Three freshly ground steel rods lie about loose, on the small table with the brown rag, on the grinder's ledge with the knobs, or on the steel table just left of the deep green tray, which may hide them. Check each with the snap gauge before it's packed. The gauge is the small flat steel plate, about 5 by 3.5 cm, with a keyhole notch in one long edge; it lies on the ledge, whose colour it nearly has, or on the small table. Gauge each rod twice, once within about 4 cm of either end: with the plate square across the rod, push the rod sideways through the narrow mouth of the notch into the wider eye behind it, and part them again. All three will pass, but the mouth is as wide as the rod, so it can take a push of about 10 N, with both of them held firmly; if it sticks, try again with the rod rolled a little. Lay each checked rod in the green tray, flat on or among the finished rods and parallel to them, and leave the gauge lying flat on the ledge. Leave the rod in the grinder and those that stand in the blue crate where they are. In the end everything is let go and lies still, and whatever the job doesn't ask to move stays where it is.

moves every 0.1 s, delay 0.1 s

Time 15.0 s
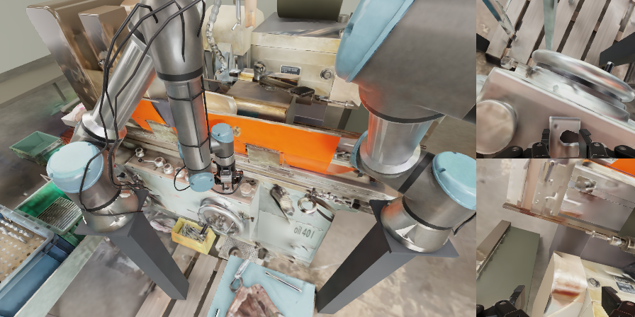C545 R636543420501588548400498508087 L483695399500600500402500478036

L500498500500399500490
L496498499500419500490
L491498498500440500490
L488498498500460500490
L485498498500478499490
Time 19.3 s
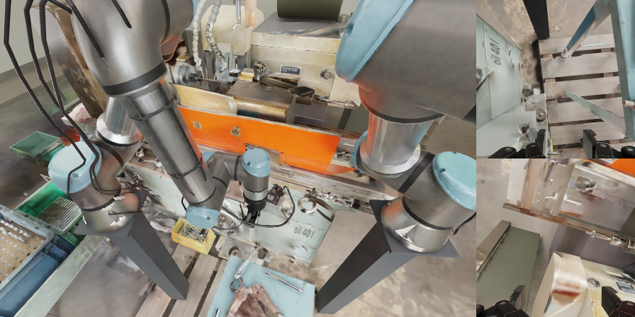C545 R636543420501588548400498508087 L513682345500600500455500411046

L545510387
L538509383
L530508394
L519506422
L511505451
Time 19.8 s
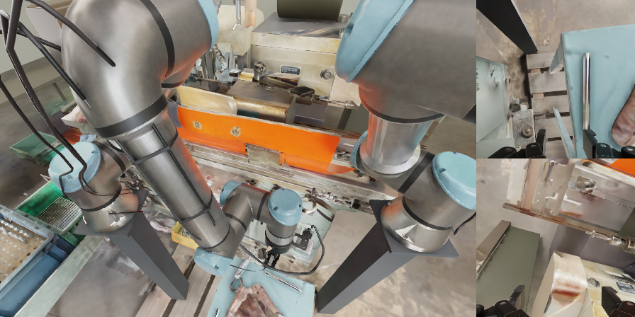C545 R636543420501588548400498508087 L525684313500600500455500411046

L505503474
L502502487
L501502494
L500502497
hold
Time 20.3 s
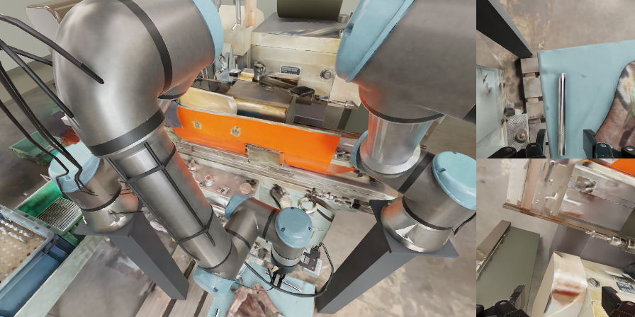C545 R636543420501588548400498508087 L526685307500600500455500411046

hold
hold
hold
hold
hold
L503504500500500500486
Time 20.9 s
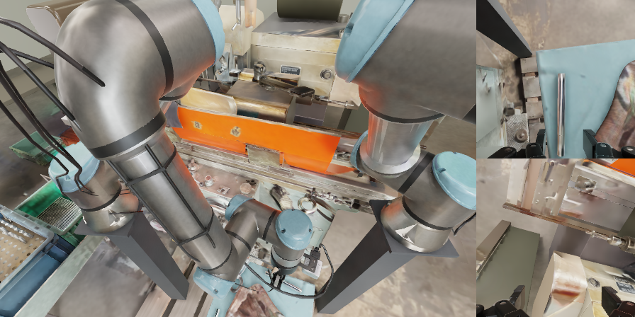C545 R636543420501588548400498508087 L526685306500600500455500411046

L505508499500499500486
L507512498500499500486
L509515497
L510516496
L510517495
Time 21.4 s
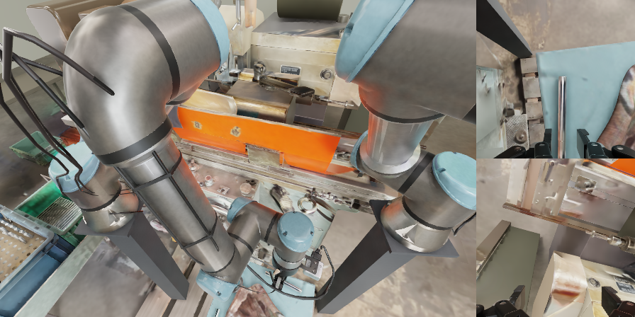C545 R636543420501588548400498508087 L528688306500600500455500411032

L509517496
L507517497
L505518498
L503518499
L502516500
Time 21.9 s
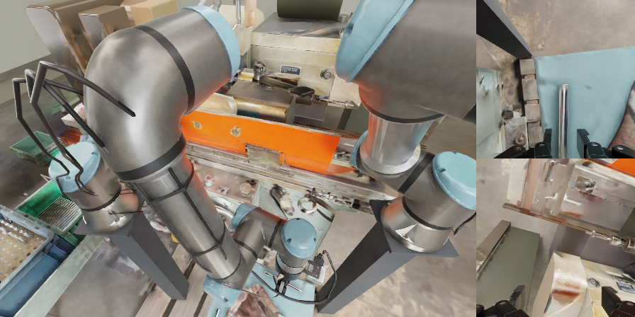C545 R636543420501588548400498508087 L530694305500600500455500410032

L501514500
L501510500
L501506500
L501503500500500500468
L500501500500500500468
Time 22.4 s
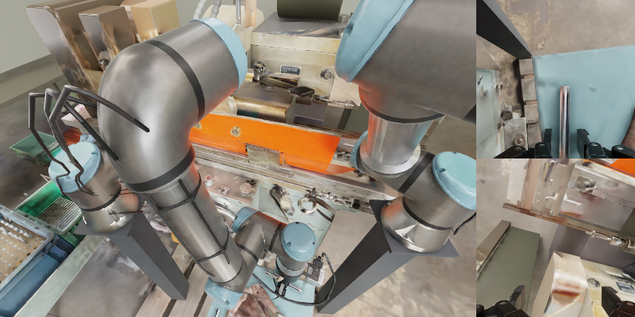C545 R636543420501588548400498508087 L530697305500600500455500410032

L500501500500500500468
hold
L500500500500500500484
L500500500500500500489
L500495500500500500489
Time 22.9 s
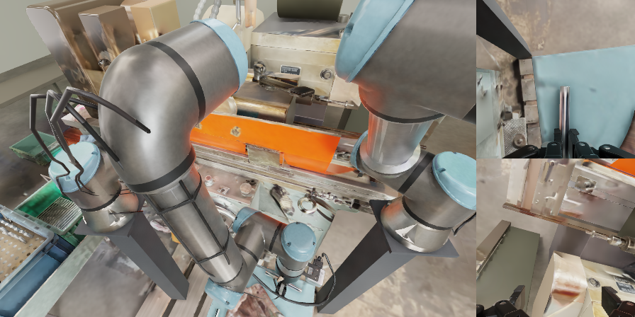C545 R636543420501588548400498508087 L530697305499600500455500410012

L500490500500500500489
L500473500
L500456500
L500437500
L500424500
L485424513
L469429526
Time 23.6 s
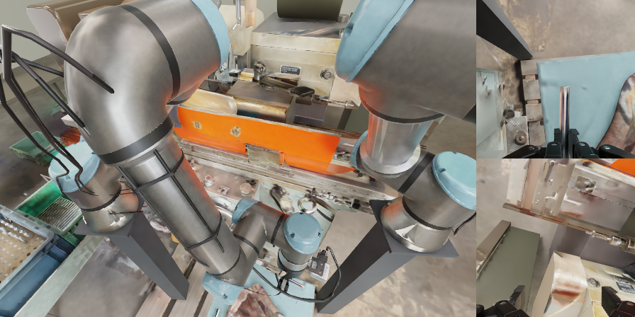C545 R636543420501588548400498508087 L530681305500600500455500410012

L455436538
L445442545
L455457537
L453459538
L451459540
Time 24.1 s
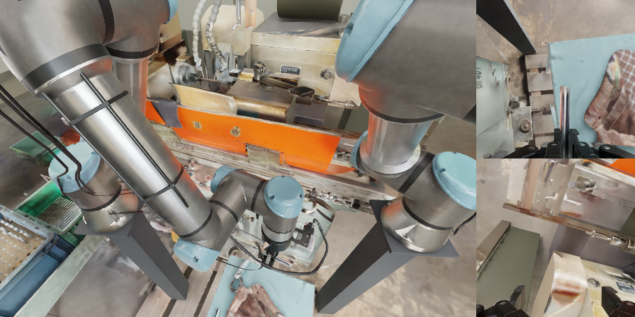C545 R636543420501588548400498508087 L517664316500600500455500410012

L446455544
L442451548500499500490
L454462538
L452461539
L450460540
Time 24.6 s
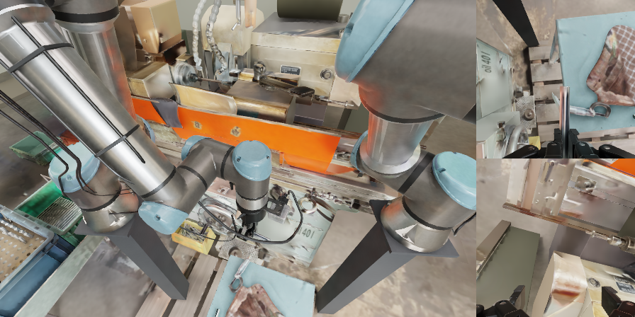C545 R636543420501588548400498508087 L502651328500600500456500410012

L445456545
L441452548
L454463538
L452462539
L450461540
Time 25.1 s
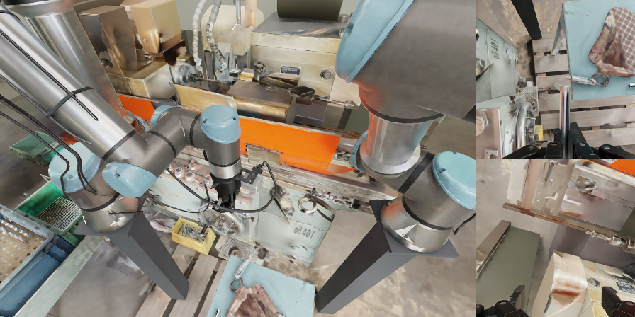C545 R636543420501588548400498508087 L487638341500600500456500410012

L450461540
L451461540
L458468534
L465473528
L476482519
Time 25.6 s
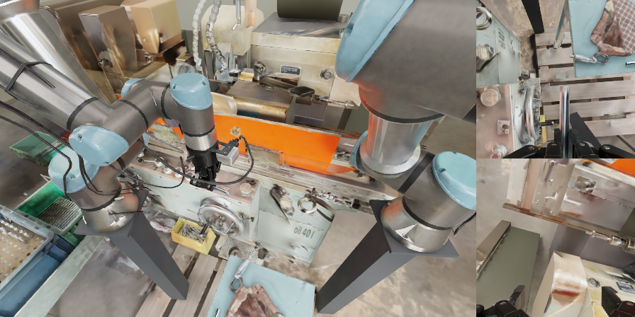C545 R636543420501588548400498508087 L474627352500600500456500410012

L484489512
L491494507
L495497504
L497499502
L498500501
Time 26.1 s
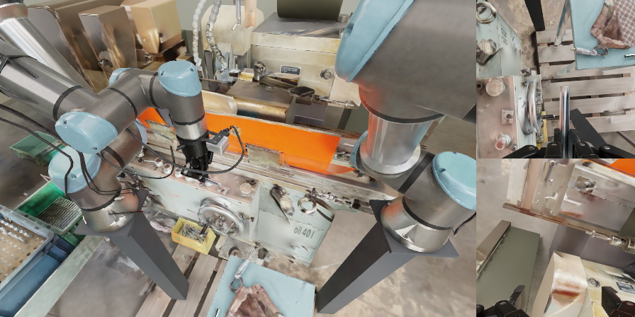C545 R636543420501588548400498508087 L470624355500600500456500410012

hold
hold
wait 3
L500500502500499500490
L499501508
L497501517500498500490
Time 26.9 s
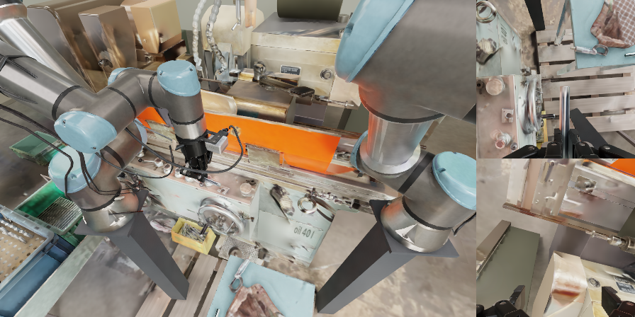C545 R636543420501588548400498508087 L470624355500600500457500410012

L493503528
L489504540500497500490
L483505551500496500490
L476506561500496500490
L468508570500495500490
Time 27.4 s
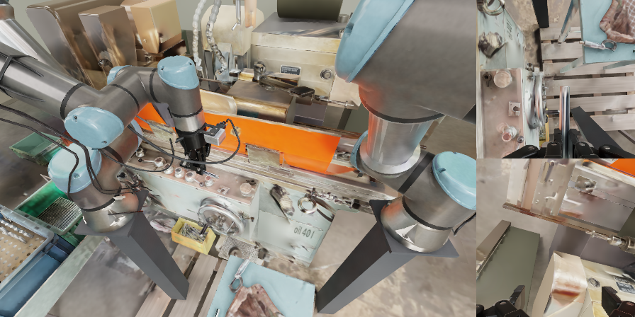C545 R636543420501588548400498508087 L467625366500600500459500409012

L459509575500495500490
L449509579500494500490
L438510579500494500490
L428510577500493500490
L418511573500493500490
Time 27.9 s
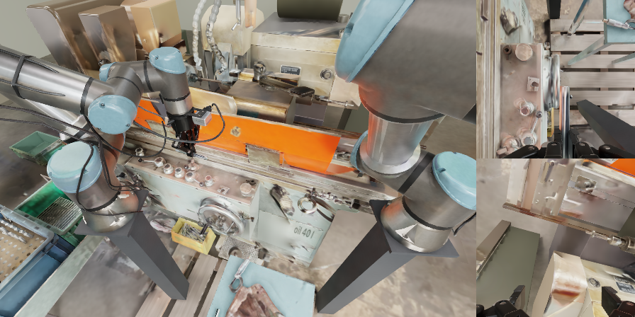C545 R636543420501588548400498508087 L452628389500600500465500407012

L409511567500493500490
L402511558500493500490
L397511549500493500490
L393511538500493500490
L393511527500493500490
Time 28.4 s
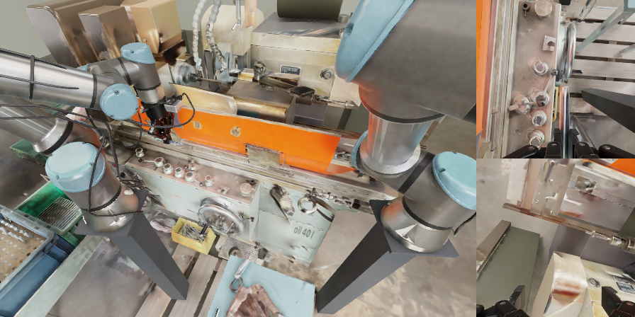C545 R636543420501588548400498508087 L424631408500600500472500404012

L394510517500493500490
L398510507500494500490
L403509498500494500490
L411508491500494500490
L420507486500495500490
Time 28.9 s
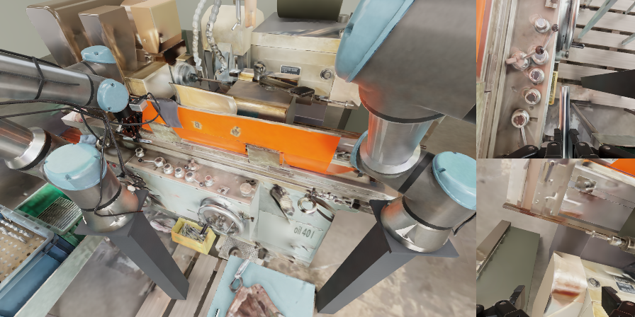C545 R636543420501588548400498508087 L393634412500600500478500402012

L431506484500495500490
L442506483500496500490
L455505485
L468503488
L480502492
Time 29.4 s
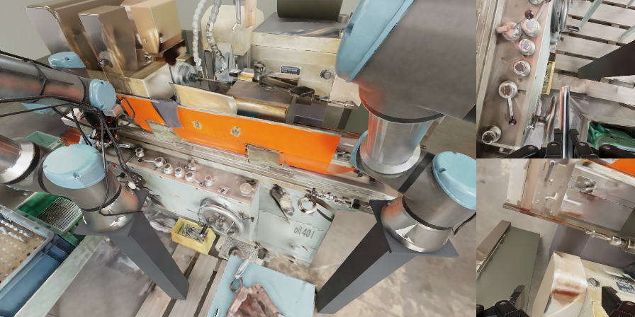C545 R636543420501588548400498508087 L375636407500600500482500402012

L488501496
L494501498
L497500499
hold
hold
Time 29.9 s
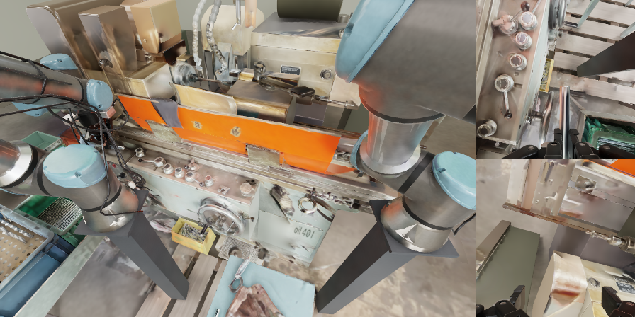C545 R636543420501588548400498508087 L372636406500600500483500402012

hold
R498500501
R493502504500497499500
R484503509501494499500
R473506515501490498500
R460509520502485497500
R445511524503481496500
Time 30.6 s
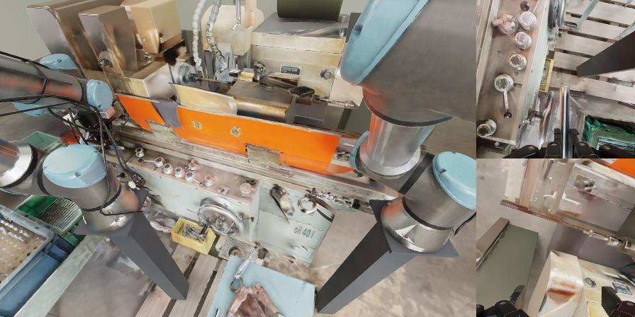C545 R632544422500587549400499502087 L372636406500600499483499402012

R431513527504477495500
R416515527504473495500
R402517525505470495500
R388518519506467495500
R375520511507465495500
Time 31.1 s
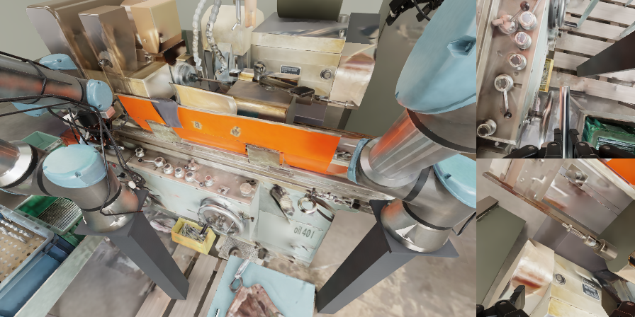C545 R608548430491585551403504475087 L372636406500600499483499402012

R364521501508463496500
R393516496507471497500
R388516486507470498500
R382517474508469498500
R369519460509466499500
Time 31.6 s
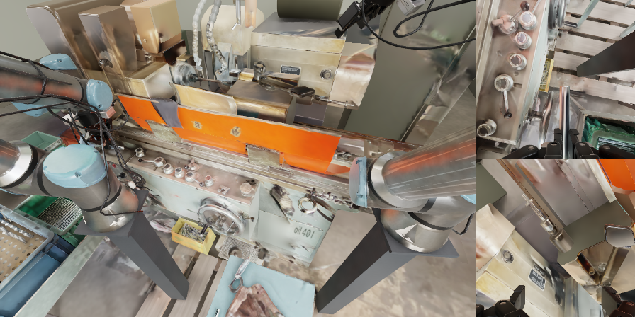C545 R572553430476582552417511445087 L372636406500600499483499402012

R395515464507473499500
R390516451507471500500
R389516439508470501500
R413513448506476501500
R408513435507474502500
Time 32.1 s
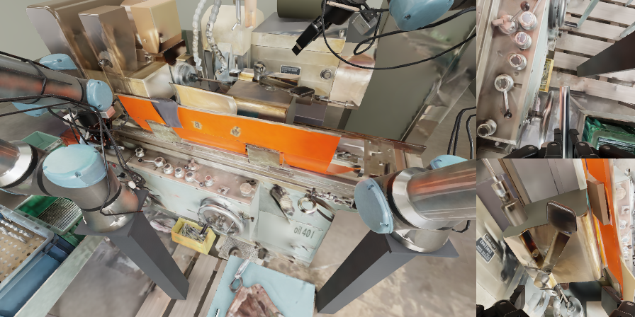C545 R538558417460578549439517423087 L372636406500600500483499402012

R408514423507473502500
R405515409507470503500
R426512425505476502500
R431512419505476503500
R438511416505477503500
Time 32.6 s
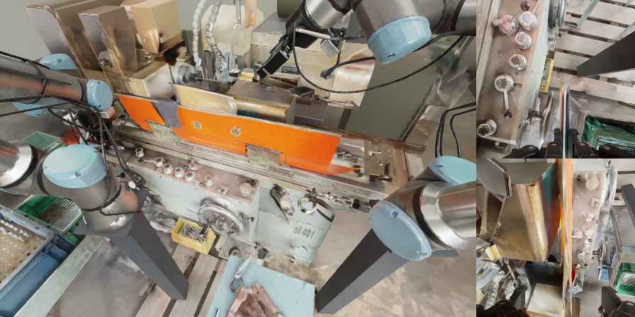C545 R512562394446574541461521410087 L372636406500600500483499402012

R442511411505477504500
R448510411504478504500
R457509418504480504500
R467507431503484503500
R478506448502488502500
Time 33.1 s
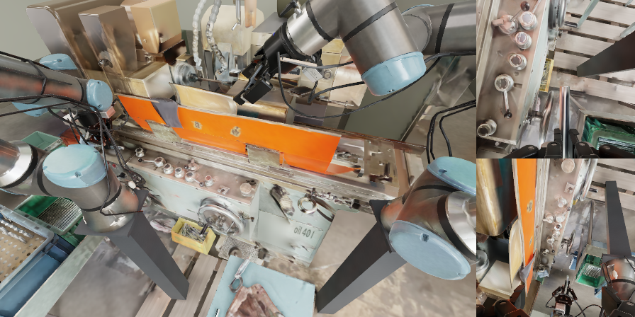C545 R496565369435570531481524405087 L372636406500600500483500402012

R486504466501493501500
R493503481501496501500
R496502490
R498501495
R499501498
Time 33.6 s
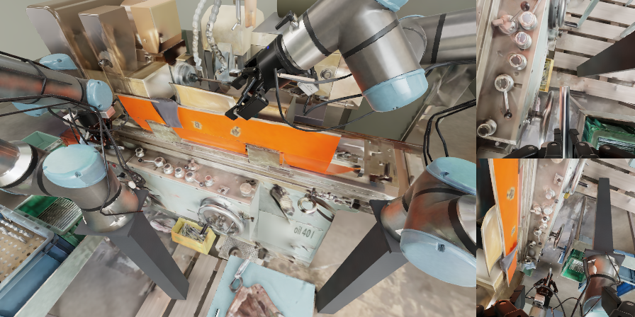C545 R492566361432569527487525404087 L372636406500600500483500402012

hold
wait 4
R500500501499500500500
R498503503498502499500
R496507506495505499500
R493512510493508498500
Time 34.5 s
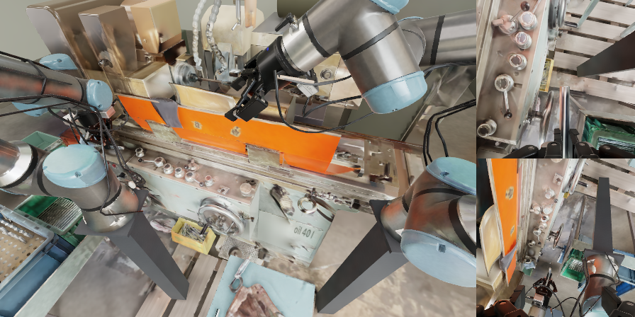C545 R492566361433569527486524404087 L372636406500600500483500402012

R490517515490512498500
R486523518488515497500
R483529522485519496500
R481536525483522496500
R479542528482526495500
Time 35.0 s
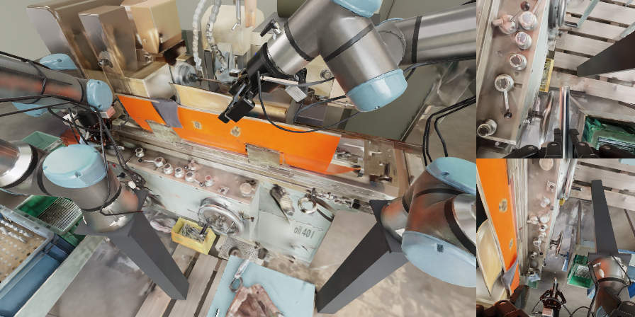C545 R489572366438573528475515404087 L372636406500600500483500402012

R477549530481529495500
R476555531481532494500
R476561532481534494500
R476567532481536494500
R476572532482539493500
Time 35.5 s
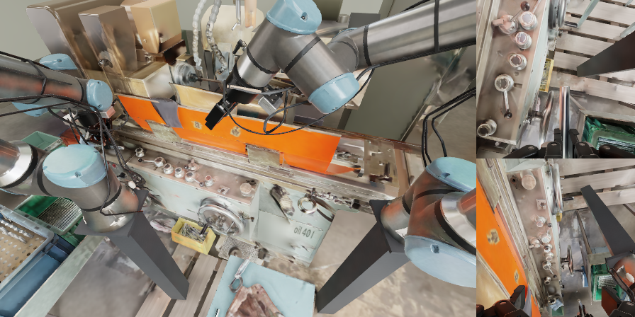C545 R482587375451582529447499415087 L372636406500600500483500402012

R477577531484540493500
R478582530485542493500
R480586528487543493500
R482590526490543493500
R484592524492543493500
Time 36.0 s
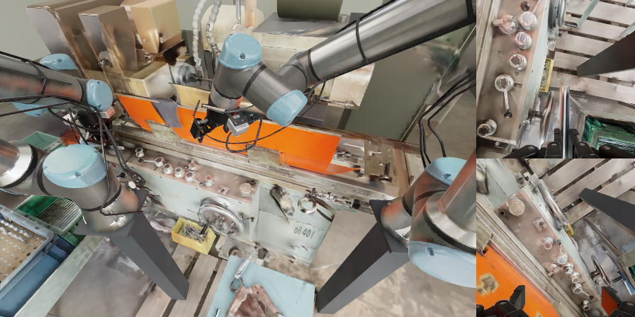C545 R475613385473591531414491450087 L372636406500600500483500402012

R487594521494543493500
R490595519496542493500
R493595516498541494500
R497593514501539494500
R499591511502538495500
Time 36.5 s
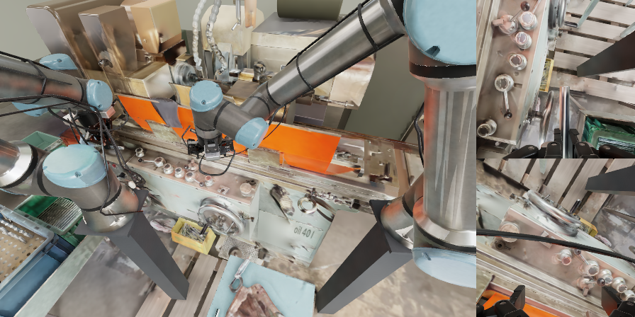C545 R472642391494594533400496492087 L372636406500600500483500402012

R502587509504535495500
R504583507505533495500
R506578505506530496500
R507571503507527496500
R508564502507524497500
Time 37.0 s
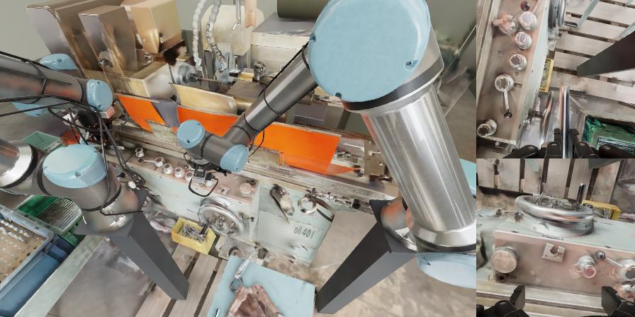C545 R473667393511592537404501527087 L372636406500600500483500402012

R508556501506521498500
R507547500506517498500
R506537500505513499500
R504527500504509499500
R502517500502506499500
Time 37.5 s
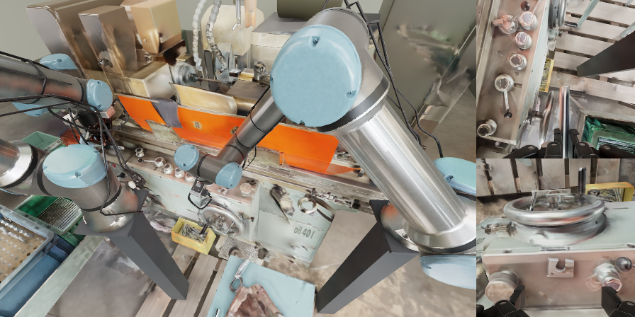C545 R475682393520590539411500545087 L372636406500600500483500402012

R501509500501503500500
R500505500
R500502500
hold
hold
